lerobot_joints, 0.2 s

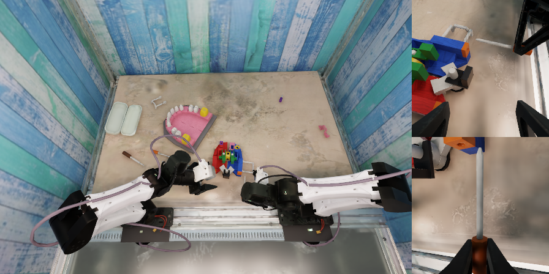R joints 84 63 28 -30 16 93, 74 -74 47, 32 37 -87, -16 -88 -44, 12. L joints -49 53 16 -1 27 19, 121 50 89, 12 -83 -55, -99 -15 1, 59. Camera -176 59 924, 50 1 -86, -1 -100 -2
{"right_j1.pos": 83.7, "right_j2.pos": 62.9, "right_j3.pos": 27.9, "right_j4.pos": -29.5, "right_j5.pos": 16.4, "right_j6.pos": 93.5, "right_grip.pos": 14, "left_j1.pos": -49.5, "left_j2.pos": 53.0, "left_j3.pos": 16.1, "left_j4.pos": -0.9, "left_j5.pos": 27.0, "left_j6.pos": 19.1, "left_grip.pos": 65}

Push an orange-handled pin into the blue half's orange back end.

{"right_j1.pos": 84.5, "right_j2.pos": 62.4, "right_j3.pos": 28.0, "right_j4.pos": -25.3, "right_j5.pos": 18.2, "right_j6.pos": 92.6, "right_grip.pos": 8, "left_j1.pos": -49.5, "left_j2.pos": 53.0, "left_j3.pos": 16.1, "left_j4.pos": -0.9, "left_j5.pos": 27.0, "left_j6.pos": 19.1, "left_grip.pos": 66}
